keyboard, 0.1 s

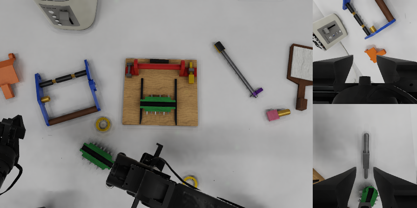R -30 703 -25, -14 99 7, -41 1 -91, 32. L -326 588 89, -9 64 76, -43 66 -61, 46. Camera 759, 0 97 24, 100 0 0

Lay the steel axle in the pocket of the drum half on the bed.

R> a1 f5 x1
